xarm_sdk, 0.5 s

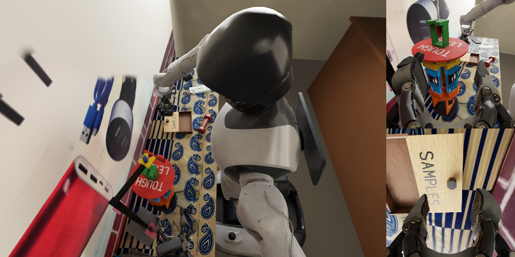R 404 -374 100, -1 24 -97, 99 11 2, 64. L 256 254 374, 37 -92 16, -93 -37 0, 68. Camera 168 380 1055, 5 -57 -82, -100 -9 0
right.set_servo_cartesian([403.7, -373.9, 100.1, 179.0, -13.9, 96.6])
right.set_gripper_position(454)
left.set_servo_cartesian([256.5, 254.1, 374.3, 0.8, -81.1, 111.0])
left.set_gripper_position(478)

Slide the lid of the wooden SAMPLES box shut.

right.set_servo_cartesian([405.4, -378.1, 94.9, 179.9, -13.4, 96.8])
left.set_servo_cartesian([256.4, 254.1, 374.3, 1.1, -81.0, 110.8])
left.set_gripper_position(480)
